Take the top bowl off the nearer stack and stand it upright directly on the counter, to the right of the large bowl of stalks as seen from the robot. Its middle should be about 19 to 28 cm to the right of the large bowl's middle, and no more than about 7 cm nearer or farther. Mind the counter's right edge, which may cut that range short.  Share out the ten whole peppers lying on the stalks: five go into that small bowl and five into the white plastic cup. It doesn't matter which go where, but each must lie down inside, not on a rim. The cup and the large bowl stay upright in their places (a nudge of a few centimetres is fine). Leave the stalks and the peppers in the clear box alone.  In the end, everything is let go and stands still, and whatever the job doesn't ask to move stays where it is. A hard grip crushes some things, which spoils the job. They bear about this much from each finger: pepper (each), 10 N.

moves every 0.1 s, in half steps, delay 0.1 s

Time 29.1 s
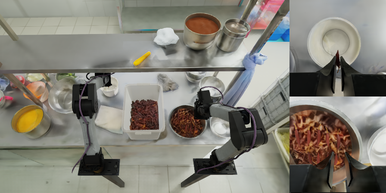C558 R579743371505589544599500488023 L436741430501575566600501497008

hold
hold
hold
R500510512 L498508508494500499500
R499520524 L499518516486500499500
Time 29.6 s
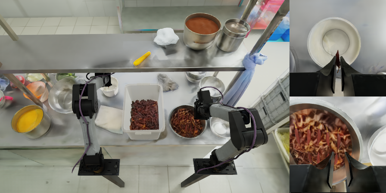C558 R579744371505590544599500488023 L436741430501575566600501497008

R499516526 L497536524474498499500
R498504528508500500500 L496552518461498500500
R498490528512500500500 L496570507455498499500
R499490526512500500500 L497584493453498498500
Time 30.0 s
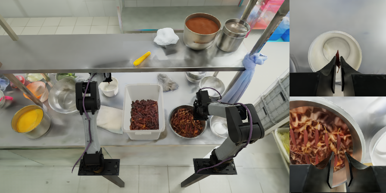C558 R579747371506591540599499488023 L435744441501580560600500497008

R498506530512500500500 L500594480460498498500
R499520536514500501500 L499598475467498499500
R499530526510500500500 L499586473476498499500
R500532512508500500500 L499570484484498501500
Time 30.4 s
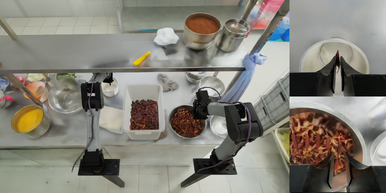C558 R578749374505590543599500488023 L435758442502587549600499497008

R501524506506500499500 L499540487490498500500
R502524498 L500518490494498501500
R502528488 L500506490494498501506
R503532478 L500504490494498501506
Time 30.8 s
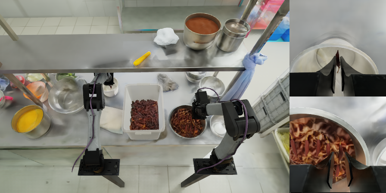C558 R578752375505589545599501488023 L435762442502588547600499497009

R503528478 L499482487500498500505
R500518488 L500466482506498501500
R501510496 L500438480514498501500
R501508496 L498386500528498502500
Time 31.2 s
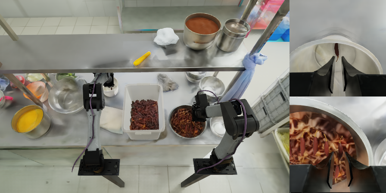C558 R578754373505589545599501488023 L436766436502591542600499497014

R502508492 L496340528545498501500
R502508490 L495356542543498501500
R502508492 L500374518541500500500
R501506494 L505398487535500501500
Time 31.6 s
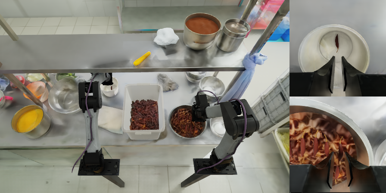C558 R578755373505589546599501488023 L435750438501583556600500497014

R501504494 L507422469527502499500
R501504494 L510418469529504500500
R501504494 L513418468533506501500
R501502494496500499485 L515426446529506500500
